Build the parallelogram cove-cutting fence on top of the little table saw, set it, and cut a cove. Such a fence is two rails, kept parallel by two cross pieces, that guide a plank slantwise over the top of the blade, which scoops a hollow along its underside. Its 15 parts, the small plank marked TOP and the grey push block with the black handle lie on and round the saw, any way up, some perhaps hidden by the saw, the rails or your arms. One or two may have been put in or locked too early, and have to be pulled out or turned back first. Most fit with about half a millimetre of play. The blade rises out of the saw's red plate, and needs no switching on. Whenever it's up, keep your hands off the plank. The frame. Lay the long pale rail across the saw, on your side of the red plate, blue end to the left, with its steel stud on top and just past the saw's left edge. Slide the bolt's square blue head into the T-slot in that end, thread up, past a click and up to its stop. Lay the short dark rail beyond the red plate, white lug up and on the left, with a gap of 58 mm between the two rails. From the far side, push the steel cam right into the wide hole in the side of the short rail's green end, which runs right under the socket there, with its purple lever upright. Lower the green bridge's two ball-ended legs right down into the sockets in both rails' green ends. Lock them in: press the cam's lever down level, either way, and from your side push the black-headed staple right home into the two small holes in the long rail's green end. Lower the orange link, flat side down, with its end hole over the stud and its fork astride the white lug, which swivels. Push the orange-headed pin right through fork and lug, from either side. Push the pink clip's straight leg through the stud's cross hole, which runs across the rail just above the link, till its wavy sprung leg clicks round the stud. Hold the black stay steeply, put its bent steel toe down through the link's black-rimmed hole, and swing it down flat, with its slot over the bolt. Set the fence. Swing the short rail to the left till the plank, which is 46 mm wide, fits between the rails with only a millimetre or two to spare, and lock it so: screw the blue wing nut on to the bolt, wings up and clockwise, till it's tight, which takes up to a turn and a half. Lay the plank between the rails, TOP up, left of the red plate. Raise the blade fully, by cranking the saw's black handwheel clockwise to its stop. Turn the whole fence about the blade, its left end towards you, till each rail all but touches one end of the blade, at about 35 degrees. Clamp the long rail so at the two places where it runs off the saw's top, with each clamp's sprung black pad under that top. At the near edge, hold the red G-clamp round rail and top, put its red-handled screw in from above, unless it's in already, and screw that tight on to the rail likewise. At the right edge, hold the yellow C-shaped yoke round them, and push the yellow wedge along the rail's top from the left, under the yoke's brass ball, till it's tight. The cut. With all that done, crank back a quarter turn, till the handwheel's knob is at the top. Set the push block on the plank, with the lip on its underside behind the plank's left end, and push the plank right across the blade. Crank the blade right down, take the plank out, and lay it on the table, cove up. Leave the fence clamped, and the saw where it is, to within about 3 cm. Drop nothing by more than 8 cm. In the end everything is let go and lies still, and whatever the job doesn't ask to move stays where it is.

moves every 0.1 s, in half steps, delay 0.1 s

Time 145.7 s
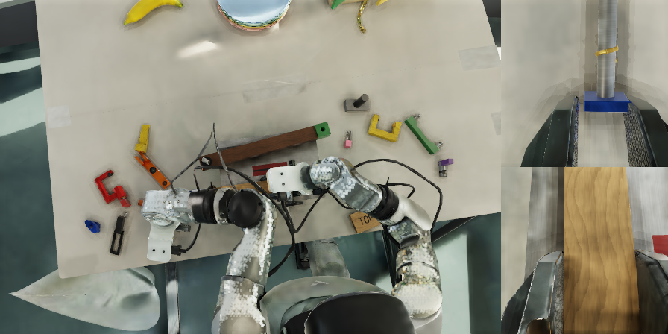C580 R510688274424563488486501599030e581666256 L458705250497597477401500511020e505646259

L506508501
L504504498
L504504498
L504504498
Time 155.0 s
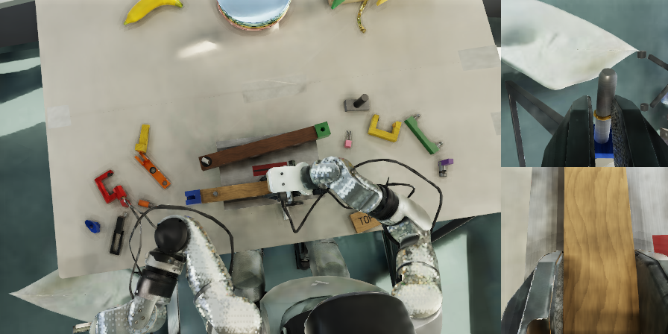C580 R510688274424563488486501599030e581666256 L424681193448576462419442495008e472654246

L445262416424490586493e474548441
L463244456420498588493e475544433
L481238504416506588493e477540429
L502244553416516586493e480532423
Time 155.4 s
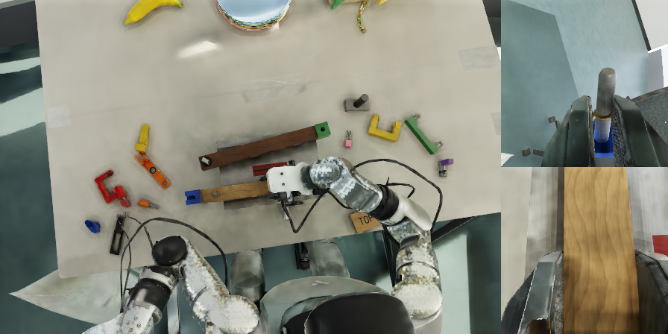C580 R510688274424563488486501599030e581666256 L415641178427518434454415527008e468663235

L521262601415526583493e481526419
L537294643413536577493e485520416
L549338678414544569493e487514414
L561386702415550561493e489506414
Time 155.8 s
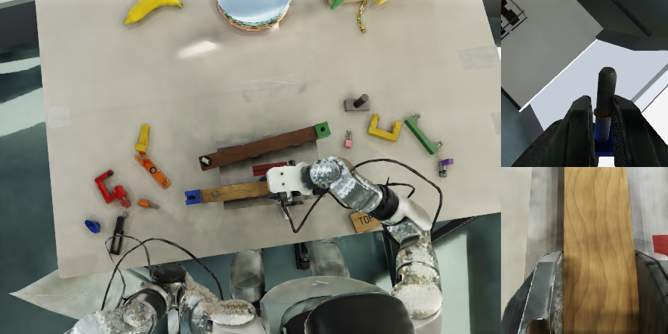C580 R510688274424563488486501599030e581666256 L418601196425450457502433574008e465668220

L567438714418556550493e493498415
L572490713419560540493e495490415
L573536701423562528493e497484417
L573576677428562518493e500478422
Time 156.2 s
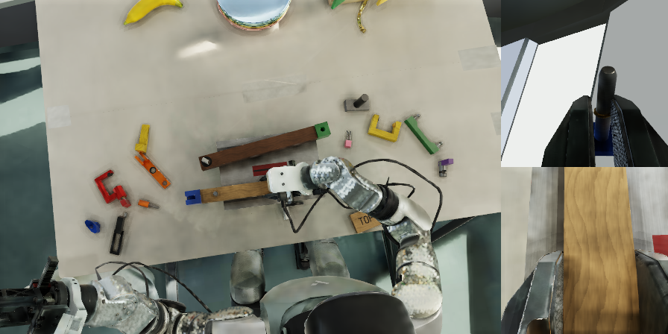C580 R510688274424563488486501599030e581666256 L429593237439424520545486588008e464668205

L572604651433560507493e502470426
L570624618438556497493e504466430
L565636587443552490493e505462436
L560640557448548482493e506460440
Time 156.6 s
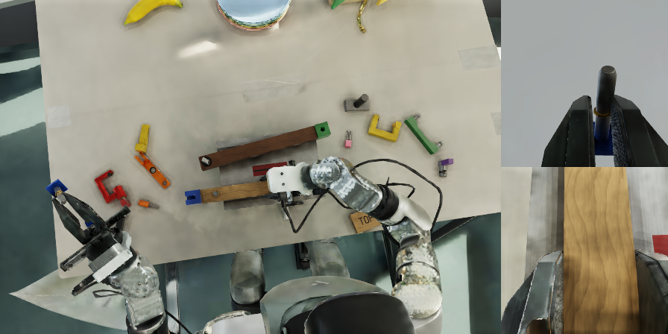C580 R510688274424563488486501599030e581666256 L442616266457446572575522562008e464663191

L555636530452542477493e508456447
L551626508457536473493e507456452
L545616491463528472493e508456459
L539602478467522470493e508458465
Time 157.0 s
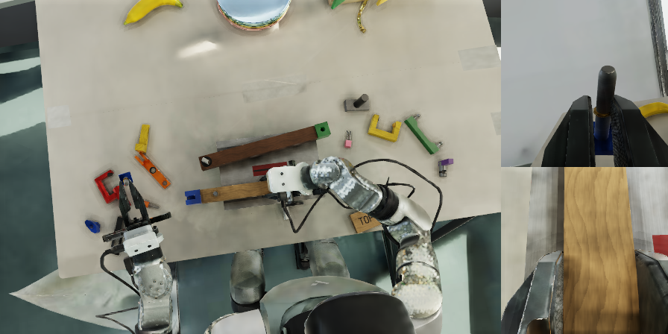C580 R510688274424563488486501599030e581666256 L452645272473481594592523531008e466656182

L533586469471516471493e509458469
L526570465475512473493e509460475
L522554464480508478493e506464479
L518540468486506482493e506468483
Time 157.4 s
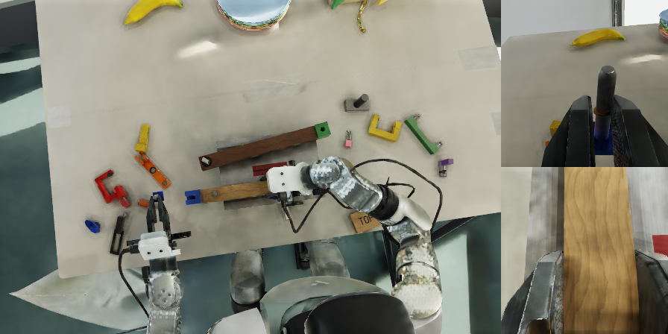C580 R510688274424563488486501599030e581666256 L459665266482508598598509518008e467649177

L511526471489502487493e505474487
L504514478493500491493e505480490
L499500488e503486494
L498486496e500490496
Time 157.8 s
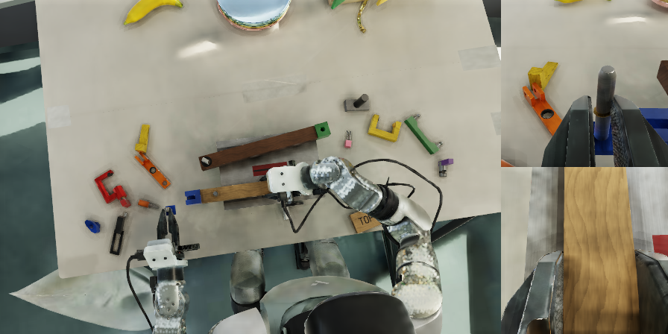C580 R510688274424563488486501599030e581666256 L462673261485519597599499516008e468645175

L494482499506500505493
L492480499506500505493
L490480501505500507493
L490480501503500506493
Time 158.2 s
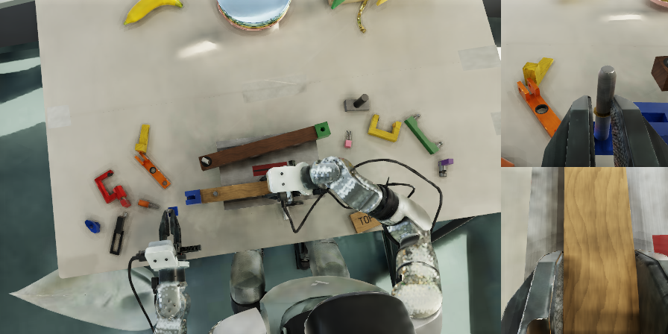C580 R510688274424563488486501599030e581666256 L463674260486520597599498515008e468645174

L490480501503498506493
L494482501506498505493
L498486502
L498494502
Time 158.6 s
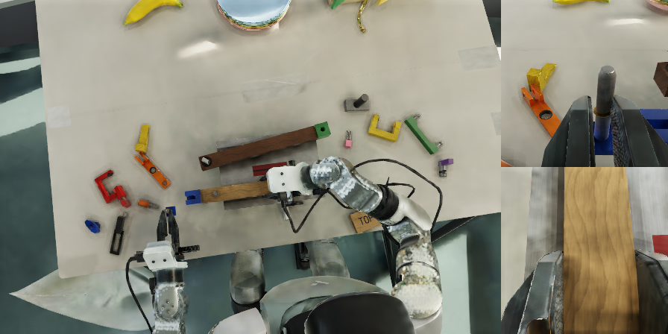C580 R510688274424563488486501599030e581666256 L462672260485518597599499515008e468644174

L498496502
hold
hold
hold
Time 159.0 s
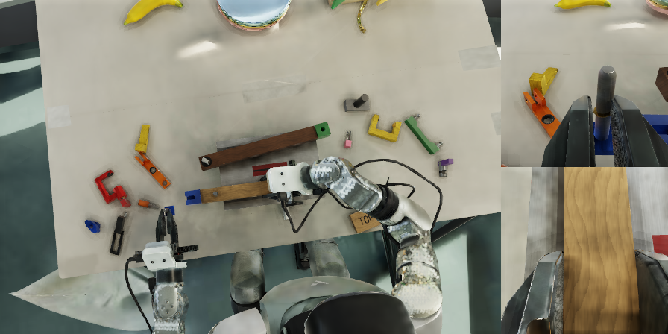C580 R510688274424563488486501599030e581666256 L462671261485517597599500516008e468645174

L500514500
L500526500
L502534498
L502532496
L502528496
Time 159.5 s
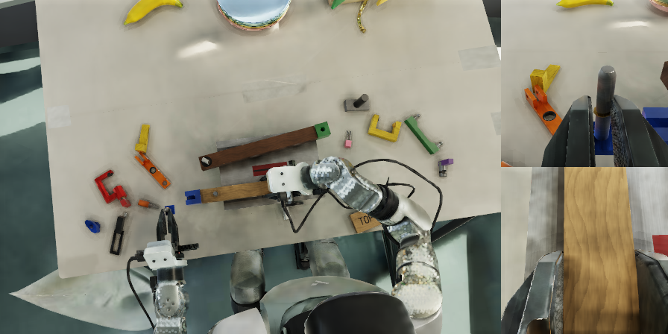C580 R510688274424563488486501599030e581666256 L461674261484516597599500516008e469648175

L502524498
L502522498
L502522498
L502520498
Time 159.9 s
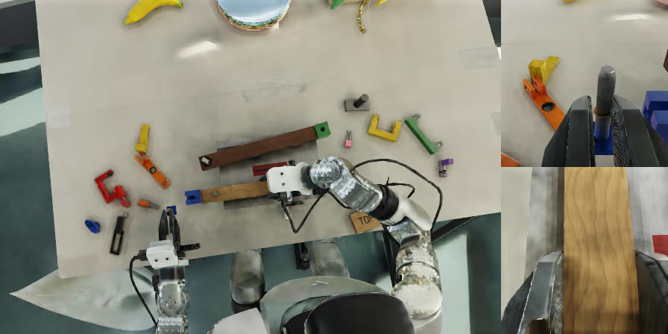C580 R510688274424563488486501599030e581666256 L461678261484517597599500516008e469650175

L504514498
L504508498
L504504500
L502504500
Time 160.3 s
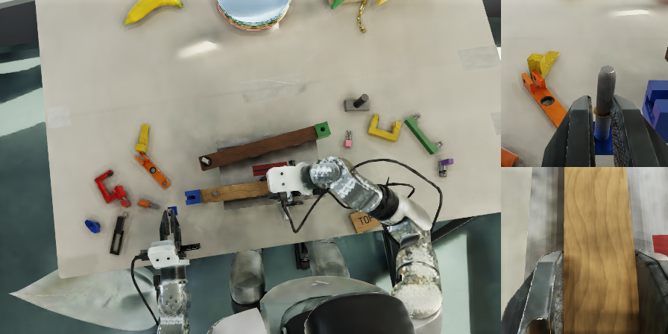C580 R510688274424563488486501599030e581666256 L462680261484517597599500516008e470652175

L502504500
L502504498
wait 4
L505500511
L508500519498500502493
L512502523
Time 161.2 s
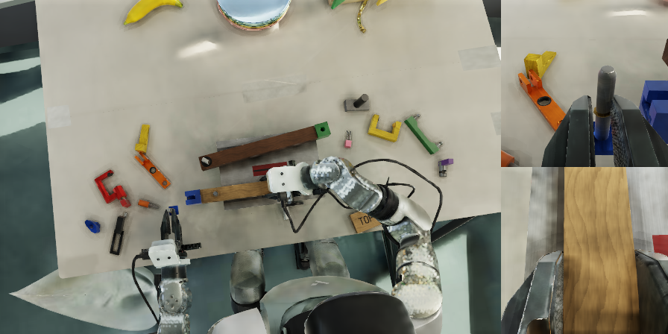C580 R510688274424563488486501599030e581666256 L462680261485517597599500516008e469652176

L512502519
L509502513
L509502511
L511500513498500502493
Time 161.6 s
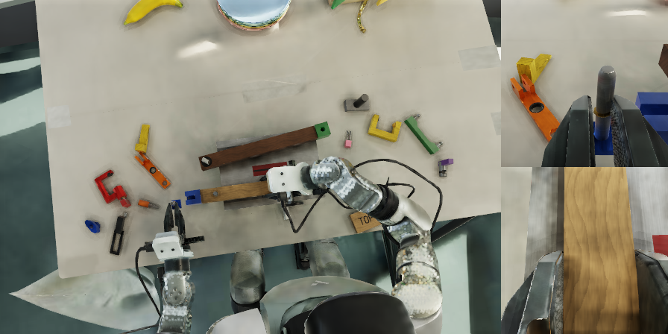C580 R510688274424563488486501599030e581666256 L464680265484518597599500516008e468654178

L512498515
L513500513
L507500507
L506500505
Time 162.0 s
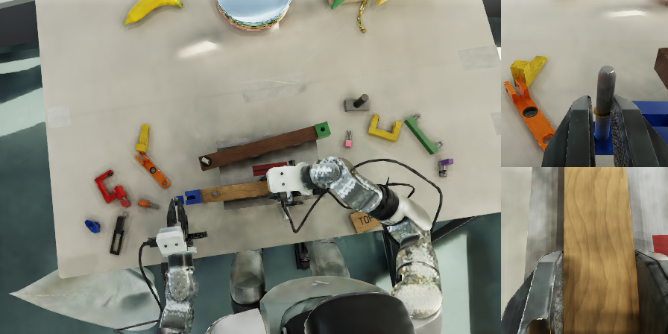C580 R510688274424563488486501599030e581666256 L465680267484518597599501516008e467655179

L504498502
hold
hold
hold
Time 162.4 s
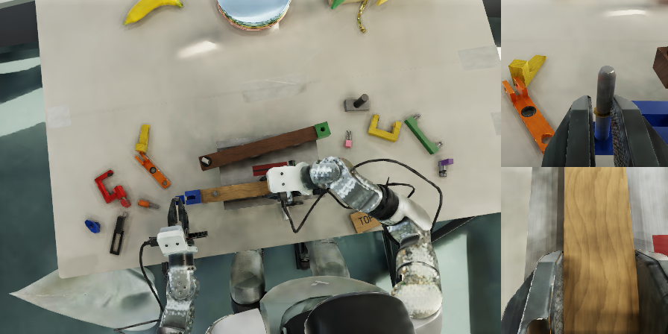C580 R510688274424563488486501599030e581666256 L465680267484518597599501516008e467655179

hold
hold
hold
L504500502500498502493
L506500503
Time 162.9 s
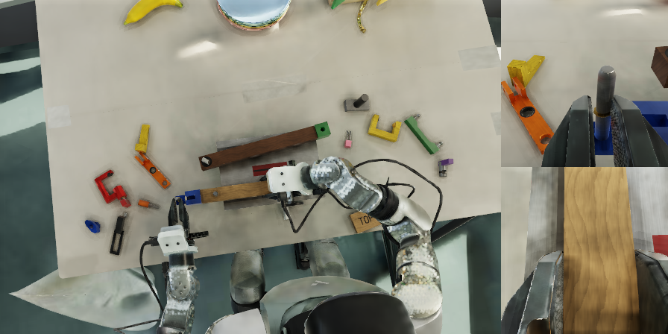C580 R510688274424563488486501599030e581666256 L465680267484519597599501516008e467655179

L510502501
L508502499
L508502501
L508500501
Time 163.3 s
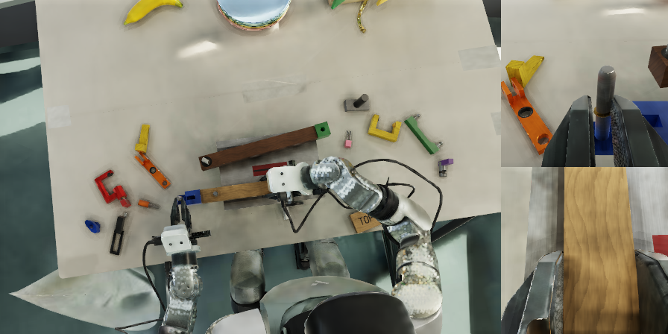C580 R510688274424563488486501599030e581666256 L467680267483519597599502517008e467656180

L510502501
L510502501
L506502501
L506502499
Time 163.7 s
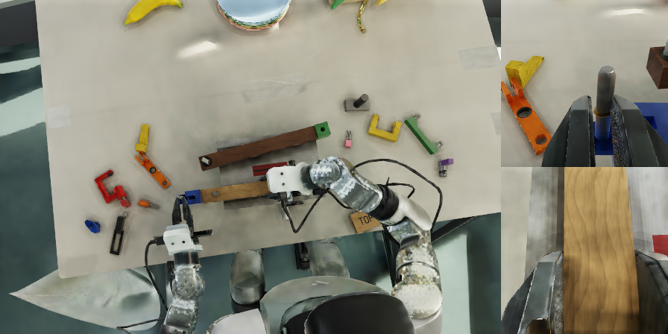C580 R510688274424563488486501599030e581666256 L467680267482519597598503518008e467656180

L506502499
L506500501
L506500501
L504502500
L502500500
